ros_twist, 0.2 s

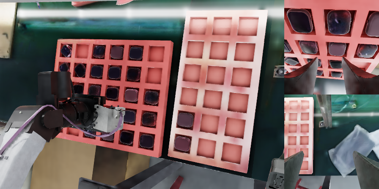R 269 -252 307, 82 -1 -57, -2 -100 -2, 87. L 266 278 66, 8 1 -100, -100 -1 -8, 42. Camera 319 -169 723, 1 40 -92, 12 -91 -40

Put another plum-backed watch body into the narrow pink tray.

right_twist: {linear: {x: 0.000, y: 0.000, z: 0.000}, angular: {x: 0.00, y: 0.00, z: 0.00}}
right_gripper: {position: 0.087}
left_twist: {linear: {x: -0.002, y: 0.022, z: -0.016}, angular: {x: 0.00, y: 0.00, z: 0.00}}
left_gripper: {position: 0.041}
